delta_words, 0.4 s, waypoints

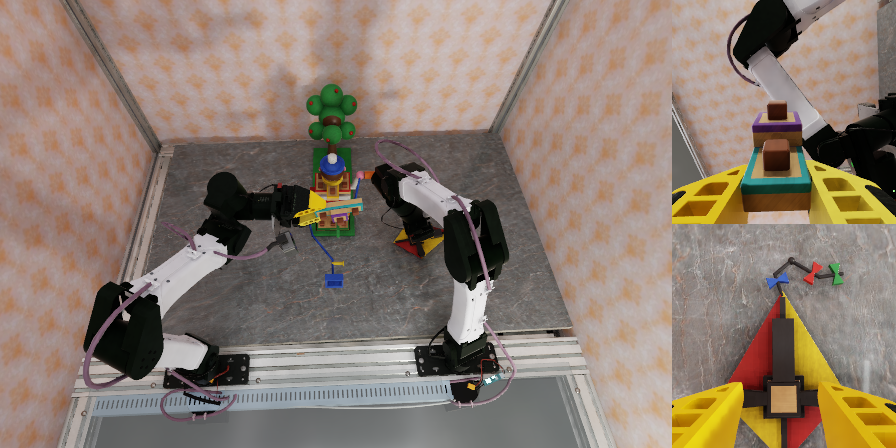R 245 866 524, 54 84 10, 17 1 -99, 47. L -28 611 410, 99 -8 -8, 10 97 20, 31. Camera 956, 0 85 52, 100 0 0

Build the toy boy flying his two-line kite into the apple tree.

R right 10 down 35 tipaway 0 close 1 L right 0 tipaway 0 close 31
